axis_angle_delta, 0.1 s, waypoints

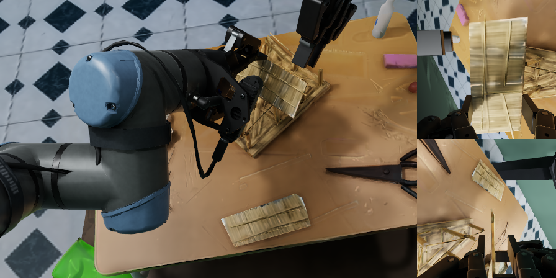R 577 -106 184, -51 49 -71, -50 50 71, 26. L 593 -26 146, 50 -50 -71, -50 50 -70, 55. Camera 160 -25 727, 49 11 -87, -6 -99 -16

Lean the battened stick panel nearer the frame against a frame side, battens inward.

right position: -1.5 1.2 -1.7; rotation: 0.23 0.46 -0.86 0.2; gripper: 2.6
left position: 0.0 -0.1 0.0; rotation: -0.27 -0.59 -0.76 0.5; gripper: 4.4
